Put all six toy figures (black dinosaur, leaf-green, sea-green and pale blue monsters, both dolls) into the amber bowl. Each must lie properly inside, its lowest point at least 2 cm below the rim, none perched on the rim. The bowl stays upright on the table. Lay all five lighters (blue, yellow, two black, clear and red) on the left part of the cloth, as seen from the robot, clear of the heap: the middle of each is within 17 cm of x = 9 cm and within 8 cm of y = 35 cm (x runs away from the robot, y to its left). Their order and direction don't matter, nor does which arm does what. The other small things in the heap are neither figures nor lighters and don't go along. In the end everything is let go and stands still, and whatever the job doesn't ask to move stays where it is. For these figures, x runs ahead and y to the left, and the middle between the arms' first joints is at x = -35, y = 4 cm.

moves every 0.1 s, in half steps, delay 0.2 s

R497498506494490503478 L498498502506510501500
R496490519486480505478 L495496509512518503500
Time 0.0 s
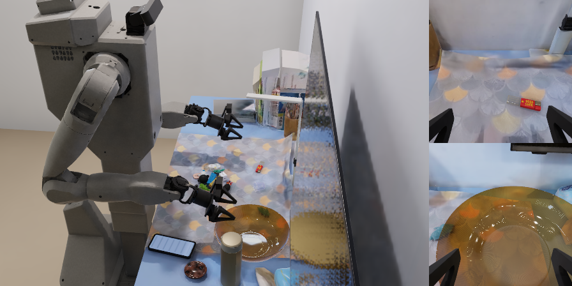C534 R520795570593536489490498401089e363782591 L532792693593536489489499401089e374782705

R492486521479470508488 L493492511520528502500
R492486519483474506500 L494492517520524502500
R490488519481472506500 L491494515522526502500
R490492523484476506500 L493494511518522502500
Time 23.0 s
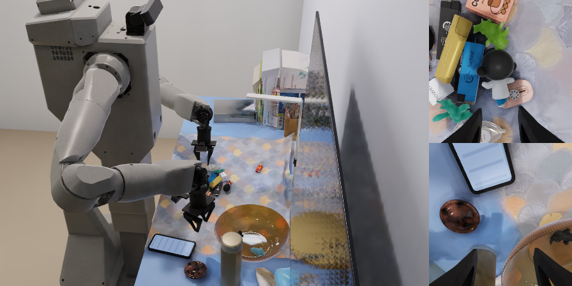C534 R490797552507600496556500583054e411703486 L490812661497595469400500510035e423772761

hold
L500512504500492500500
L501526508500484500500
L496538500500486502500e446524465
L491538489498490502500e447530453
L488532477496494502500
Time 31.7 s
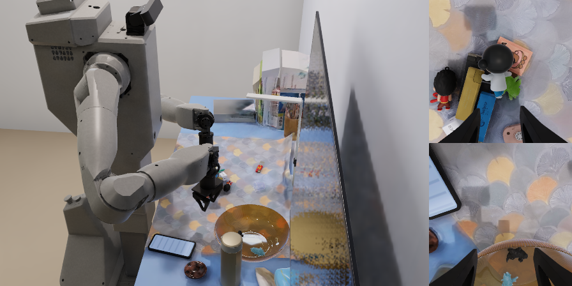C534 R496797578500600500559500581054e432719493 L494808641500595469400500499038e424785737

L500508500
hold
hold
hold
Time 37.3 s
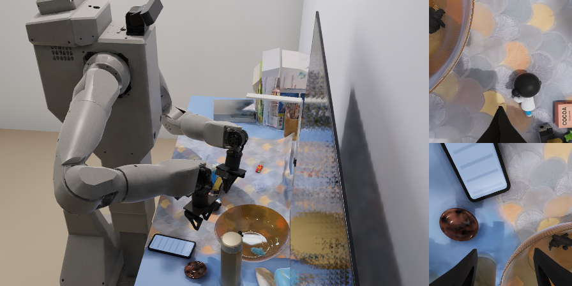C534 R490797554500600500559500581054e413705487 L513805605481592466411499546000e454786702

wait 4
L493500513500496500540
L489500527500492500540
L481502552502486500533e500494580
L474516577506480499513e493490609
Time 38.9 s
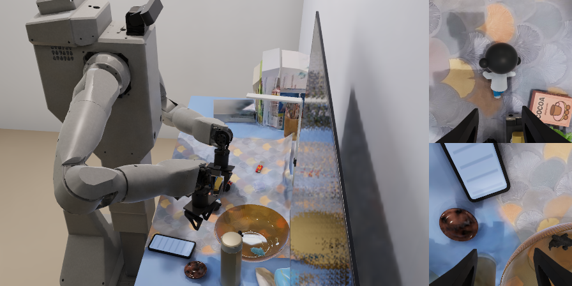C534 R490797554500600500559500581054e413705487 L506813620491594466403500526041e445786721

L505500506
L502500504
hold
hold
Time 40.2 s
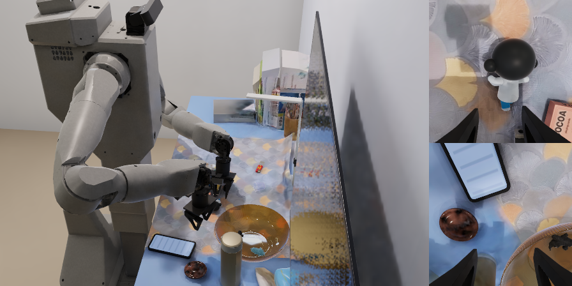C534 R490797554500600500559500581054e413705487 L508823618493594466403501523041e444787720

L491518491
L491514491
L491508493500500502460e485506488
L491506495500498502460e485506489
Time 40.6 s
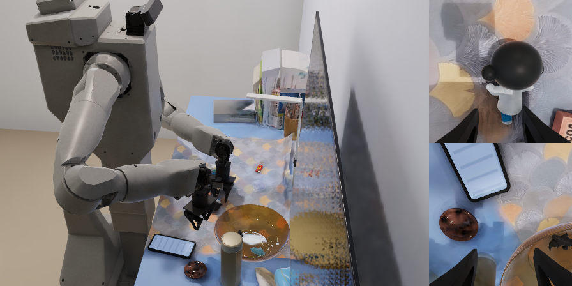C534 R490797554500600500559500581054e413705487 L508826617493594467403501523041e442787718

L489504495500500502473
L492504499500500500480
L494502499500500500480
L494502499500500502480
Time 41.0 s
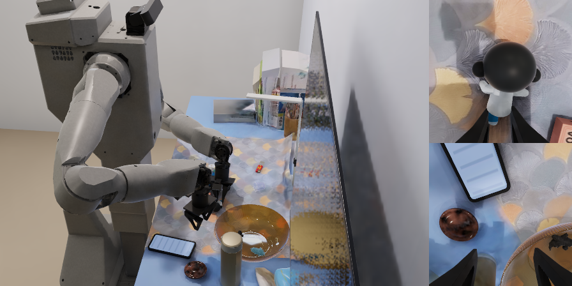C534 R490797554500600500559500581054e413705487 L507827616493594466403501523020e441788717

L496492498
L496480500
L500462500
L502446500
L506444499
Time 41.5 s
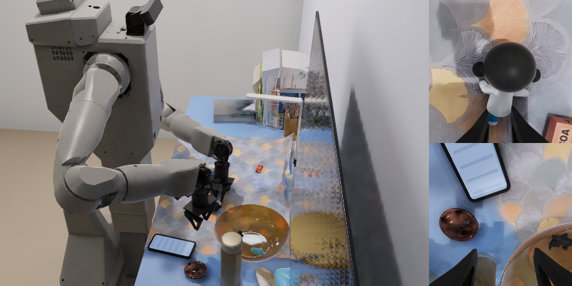C534 R490797554500600500559500581054e413705487 L505826616491594467403499523020e441788717

L510450501
L508470501
L506488501
L504498502
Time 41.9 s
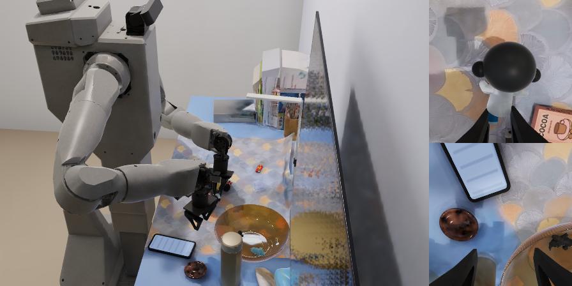C534 R490797554500600500559500581054e413705487 L505817616491594466403499523020e444787718

L504498502
L504498502
L504498502
hold
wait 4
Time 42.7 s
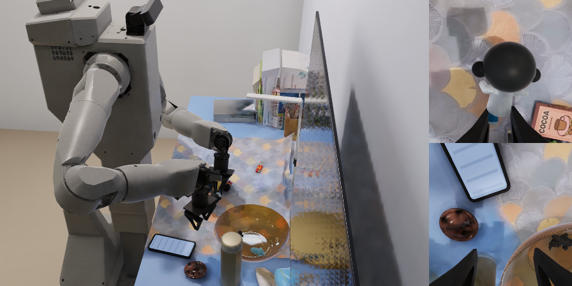C534 R490797554500600500559500581054e413705487 L506816616492594466403500523020e445787718

L504492496498502500490
L505482489498504500490
L512470479498508500490
L519460470498510500490
L529452453496512498490
L536448440494514499490
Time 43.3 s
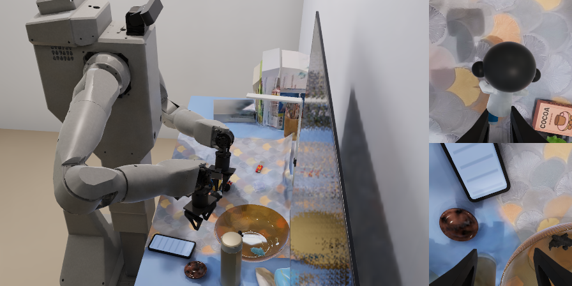C534 R490797554500600500559500581054e413705487 L507812615490594467403499525020e449786717

L543454427494516501490e583472451
L546458419494518503490e591464444
L558466416496520500490e590460436
L565470411494518499490
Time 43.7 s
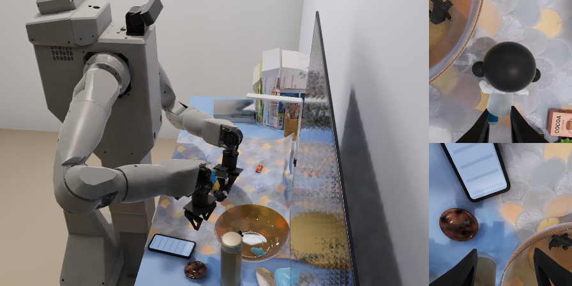C534 R490797554500600500559500581054e413705487 L512805604485593466406498535020e460783708

L559478409494516499490
L549490409494518501490e565456427
L545502409494518503490e565450431
L550512414496520502490
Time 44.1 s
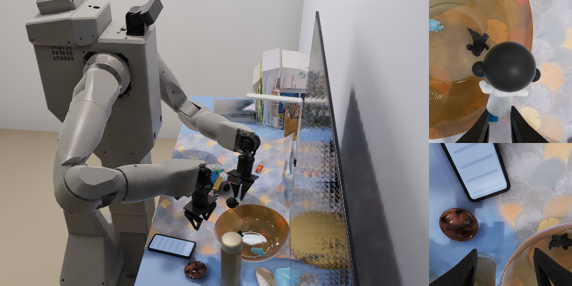C534 R490797554500600500559500581054e413705487 L524801588481592465411500546020e475775694

L563522425496510498490
L547532425496506498490
L524556437e518470442
L511572451e511476453
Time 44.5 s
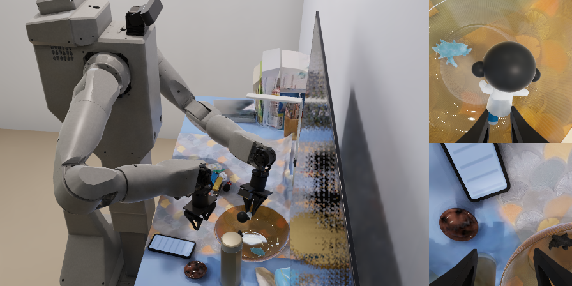C534 R490797554500600500559500581054e413705487 L535806574478591465417500555020e484767681

L507570475
L515558488
L501544494
L495530492
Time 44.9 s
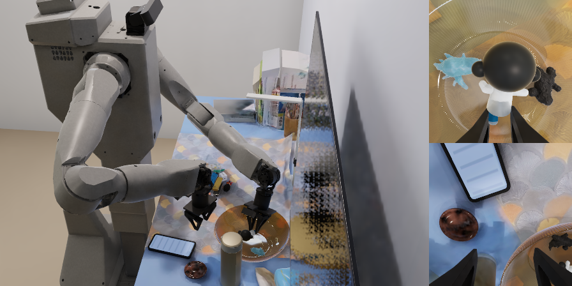C534 R490797554500600500559500581054e413705487 L537820566476591465417500556020e485764671

L493512489498500500516
L493502491498500500516e506496501
L495500494498500500514e506496503
hold
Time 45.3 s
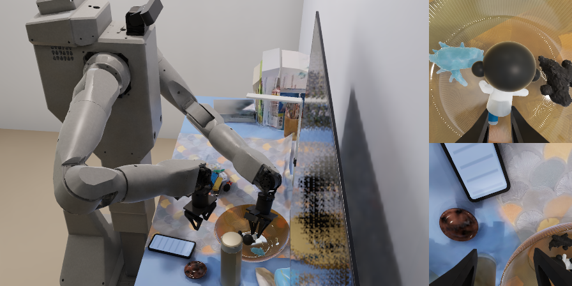C534 R490797554500600500559500581054e413705487 L539824565477591465417500556026e485763670

L504500502
hold
hold
hold
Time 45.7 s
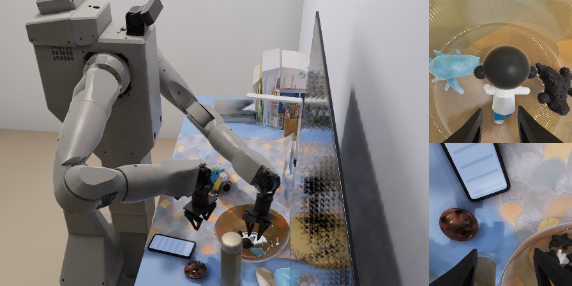C534 R490797554500600500559500581054e413705487 L537825565476590465418500557034e485763670

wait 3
L498484500
L498468502
L493440515502498500500
L491420529502496500500
L481418566502492498507
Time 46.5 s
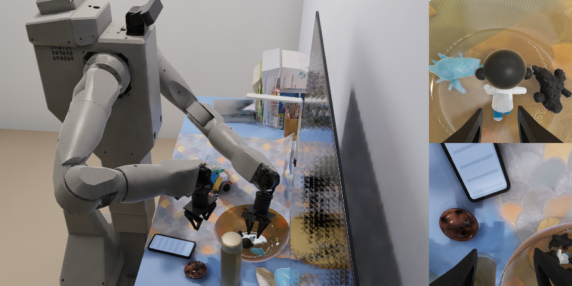C534 R490797554500600500559500581054e413705487 L536821565476590465417500556034e485764672

L470428602504488498507e511516630
L456460635506486497500e496522659
L444484657506484499500e478526673
L429500672506484501500e457530683
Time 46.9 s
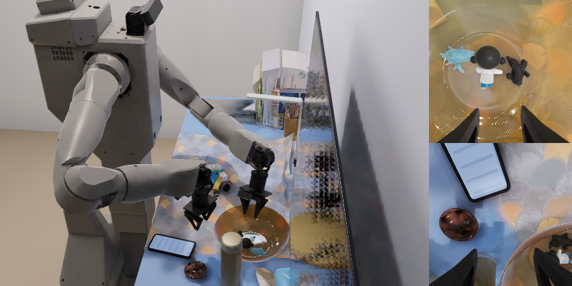C534 R490797554500600500559500581054e413705487 L533803575480591463415502552040e487765687

L418504683506482501500e441526691
L413504694506482499500e428518698
L408506702506480499500e415510706
L407506711506480499500e401502707
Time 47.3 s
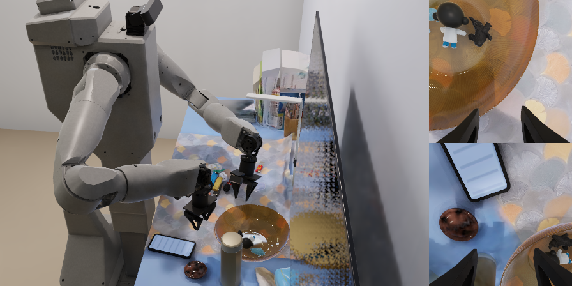C534 R490797554500600500559500581054e413705487 L525803596484592465411501545040e483769710

L403510715508478499500e387492709
L403516707508480499500e377486696
L404522697508480499500e372482682
L417540649506484501500e383492635
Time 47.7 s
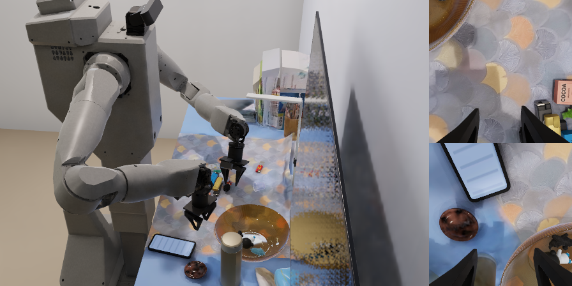C534 R490797554500600500559500581054e413705487 L517803619487593465407501537040e473770733

L430558602506488501500e400502587
L449560553504494502500e428512540
L467548513
L485520491
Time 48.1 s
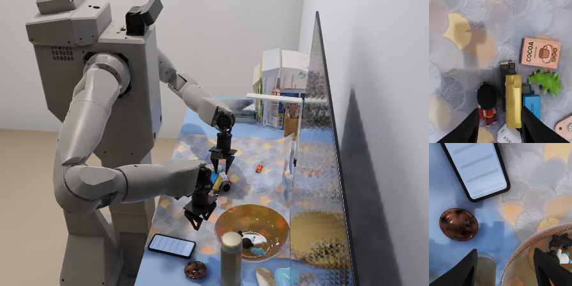C534 R490797554500600500559500581054e413705487 L507809640491594466404502529040e459769751

L503502492
L508498499
L504500500
hold
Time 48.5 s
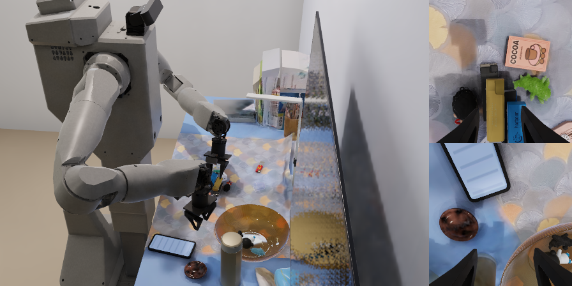C534 R490797554500600500559500581054e413705487 L502814640489594467404500529040e454771751

hold
L505512493
L509526489
L505532485
L496532484
L491530487e477522474
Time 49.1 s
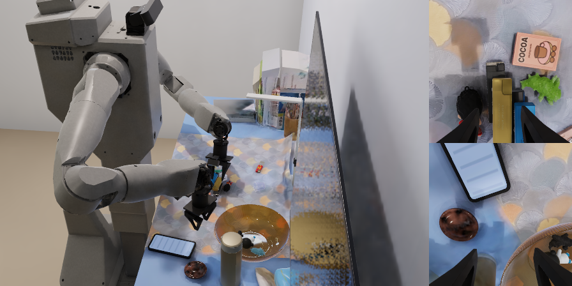C534 R490797554500600500559500581054e413705487 L505816639491594467404501528040e453772750

L493528489e475524474
L482526486
L485522489
L491516493
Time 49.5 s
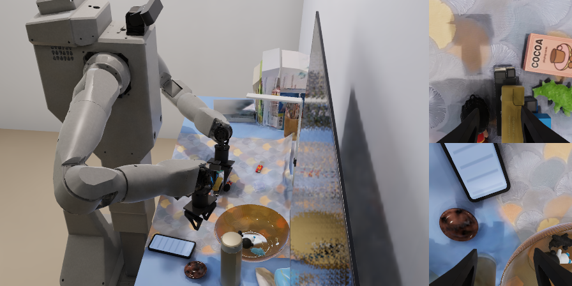C534 R490797554500600500559500581054e413705487 L506821637492594467404502528040e451775746

L495514494
L494508497500500502460e487510487
L494504499500500502460e487510489
L490504497500500504474
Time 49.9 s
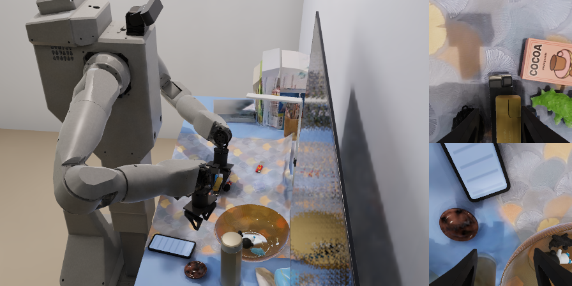C534 R490797554500600500559500581054e413705487 L505824636491594467404501529033e450776745

L492504499500500502476
L494502499500500502476
L496502498500500502476
L496494498
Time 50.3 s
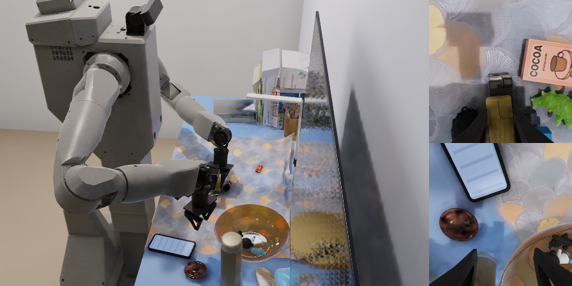C534 R490797554500600500559500581054e413705487 L505824636491594467404501528024e449777744

L496486498
L500470500
L502458500
L502456500e502500498
L508460503e502502496
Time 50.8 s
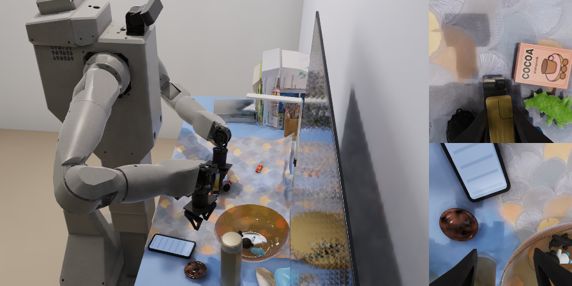C534 R490797554500600500559500581054e413705487 L503822635489594467404499529024e449777744

L506476499
L498490496
L496498496
hold
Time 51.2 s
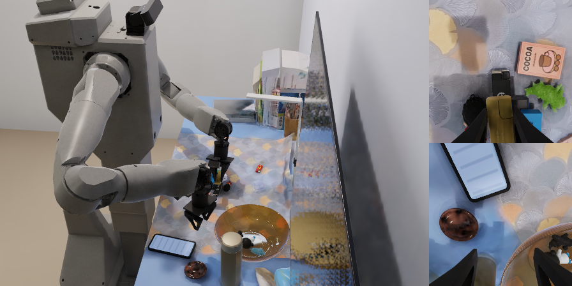C534 R490797554500600500559500581054e413705487 L505815636490594467404500529024e450777744

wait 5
L506498516
L509496531
L514496561
L519498589
L524500620
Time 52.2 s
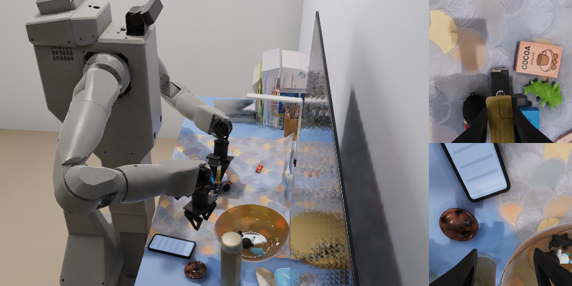C534 R490797554500600500559500581054e413705487 L506814639490594466404500529024e449776746

L528500636
L531502648
L529506650
L525510642
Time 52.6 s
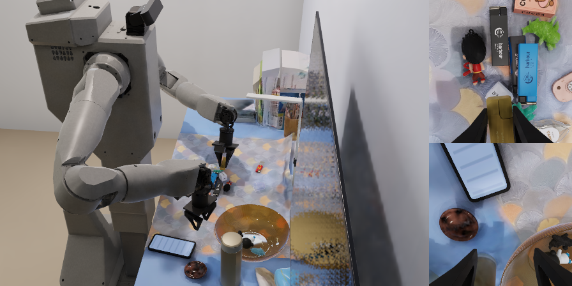C534 R490797554500600500559500581054e413705487 L512812661490593466404500529024e445768760

L524514636
L520524619
L519532605
L514546581
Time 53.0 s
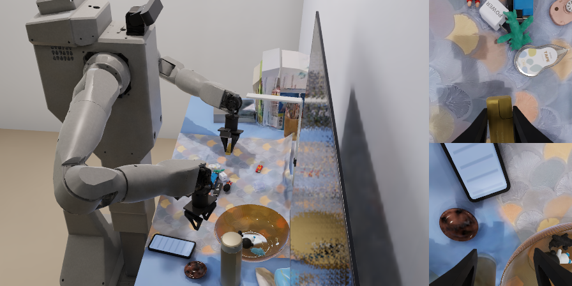C534 R490797554500600500559500581054e413705487 L518812687490594466404501529024e440758774

L508554561
L502554536
L500548522
L501536510
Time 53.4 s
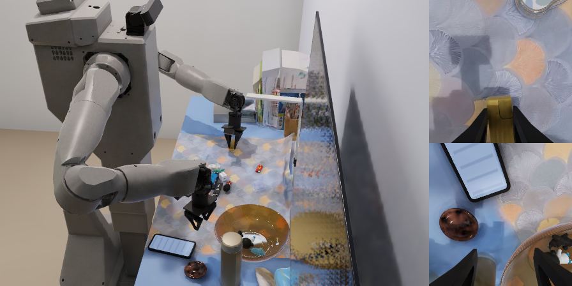C534 R490797554500600500559500581054e413705487 L522820702491594467404500529024e437754779

L500526502
L500514500500500500514
L500506500500500498512
L500504502500500498511
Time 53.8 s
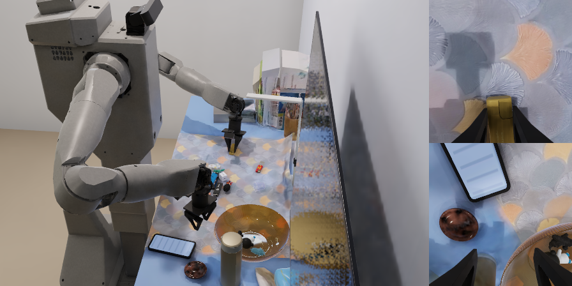C534 R490797554500600500559500581054e413705487 L522826703490594467404500529024e436755778

L498504502
L498502504
hold
hold
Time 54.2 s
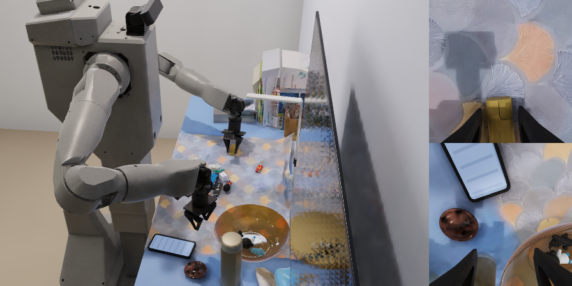C534 R490797554500600500559500581054e413705487 L521827703490594467404500529035e436755778

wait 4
L500486498
L500474498
L495448494502498498500
L493428489505498493500
L476418460509500487510
L461418438512498483510
L442438407512498481506
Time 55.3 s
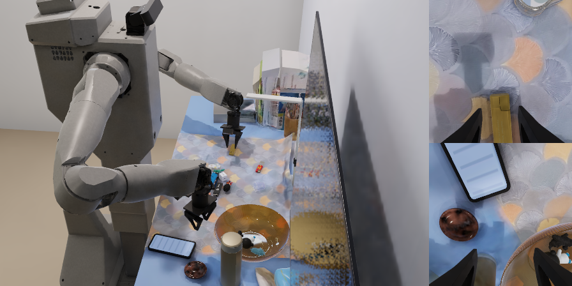C534 R490797554500600500559500581054e413705487 L521816701495595469404504528037e436752780

L430462389512498479500
L431480378510498479500
L437484376508498479500
L450486383508498477500
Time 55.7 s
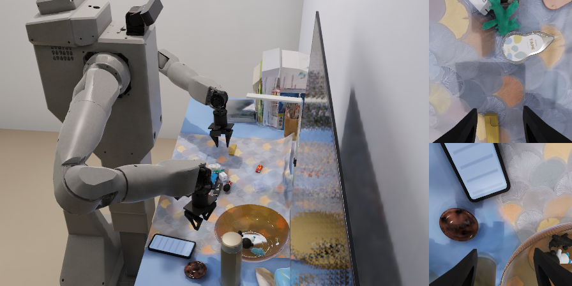C534 R490797554500600500559500581054e413705487 L508808685508598480404514526044e435753779

L456488386508498477500e508576417
L463496399508498481500e497578410
L466504403506496483500e491574408
L475528428503498492500
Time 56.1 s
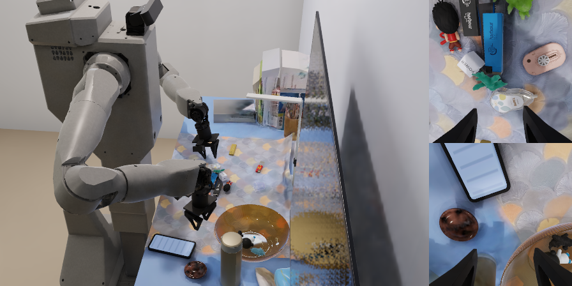C534 R490797554500600500559500581054e413705487 L498807664523597489407526527044e437765767

L500540462
L522538498e452528467
L513530507e442528468
L489520491
